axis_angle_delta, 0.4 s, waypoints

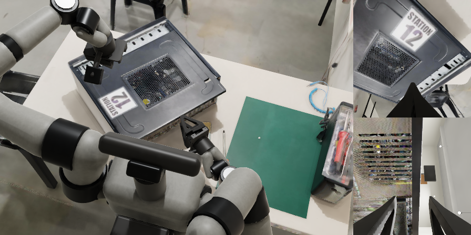R 350 30 160, 63 78 0, 1 -1 100, 40. L 353 248 369, 14 1 -99, -3 100 1, 0. Camera -266 -126 1242, 49 14 -86, 28 -96 0

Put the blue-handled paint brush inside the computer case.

right position: 3.3 3.8 0.5; rotation: -0.52 -0.72 -0.47 0.4; gripper: 3.7
left position: 0.0 0.0 0.0; rotation: -0.10 -0.73 -0.68 0.1
